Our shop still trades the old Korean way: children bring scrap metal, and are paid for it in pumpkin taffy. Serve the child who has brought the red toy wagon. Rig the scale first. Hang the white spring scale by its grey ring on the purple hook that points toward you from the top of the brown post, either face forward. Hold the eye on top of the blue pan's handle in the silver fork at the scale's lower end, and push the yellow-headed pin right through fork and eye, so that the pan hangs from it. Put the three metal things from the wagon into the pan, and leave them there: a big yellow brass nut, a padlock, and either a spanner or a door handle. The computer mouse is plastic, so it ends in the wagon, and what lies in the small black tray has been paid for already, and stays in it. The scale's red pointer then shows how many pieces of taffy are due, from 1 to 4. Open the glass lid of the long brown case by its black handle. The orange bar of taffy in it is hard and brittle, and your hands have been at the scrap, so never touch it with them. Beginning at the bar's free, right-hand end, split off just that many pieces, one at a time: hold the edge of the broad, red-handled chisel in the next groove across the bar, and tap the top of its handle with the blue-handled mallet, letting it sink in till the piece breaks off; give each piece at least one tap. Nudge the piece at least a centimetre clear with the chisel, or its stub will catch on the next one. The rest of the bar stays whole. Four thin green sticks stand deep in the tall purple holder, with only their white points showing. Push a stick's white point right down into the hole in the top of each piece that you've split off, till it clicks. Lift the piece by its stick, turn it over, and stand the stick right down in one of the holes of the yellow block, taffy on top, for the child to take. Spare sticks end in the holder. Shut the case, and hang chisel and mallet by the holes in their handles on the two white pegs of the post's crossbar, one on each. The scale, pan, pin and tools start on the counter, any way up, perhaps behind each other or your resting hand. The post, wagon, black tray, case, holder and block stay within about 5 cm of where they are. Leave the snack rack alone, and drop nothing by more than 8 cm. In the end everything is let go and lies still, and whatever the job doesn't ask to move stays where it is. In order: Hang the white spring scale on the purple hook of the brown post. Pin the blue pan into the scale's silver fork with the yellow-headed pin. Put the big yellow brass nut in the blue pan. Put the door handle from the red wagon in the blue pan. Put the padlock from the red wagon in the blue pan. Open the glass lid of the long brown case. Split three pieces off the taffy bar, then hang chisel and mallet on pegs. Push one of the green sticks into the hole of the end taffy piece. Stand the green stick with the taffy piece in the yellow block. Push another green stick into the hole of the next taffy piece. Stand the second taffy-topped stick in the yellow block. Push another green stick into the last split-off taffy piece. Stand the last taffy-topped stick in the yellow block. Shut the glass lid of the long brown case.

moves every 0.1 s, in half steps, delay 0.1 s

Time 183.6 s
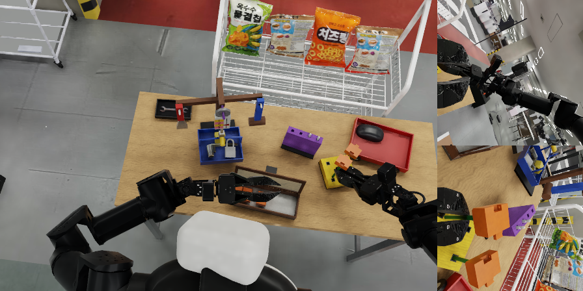C566 R604810363444553563576503565007e637717260 L549764332600498500501541409021e409766289

R500500500500500500494
hold
R499504496
R499504498
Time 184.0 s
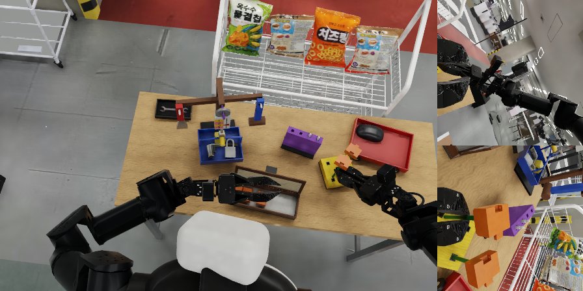C566 R604810363444553564576503565007e637717259 L549764332600498500501541409021e409766289

R499504498
R499496498
R501490496499500502494
R503490497495500505494
R504492501492500508494
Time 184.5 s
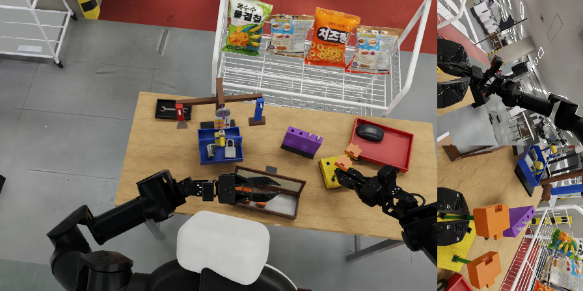C566 R604810362442553562576506565007e637717259 L549764332600498500501541409021e409766289

R505494503493500510494
R505496503494502510494
R506500498494502508494
R505502496492500508494
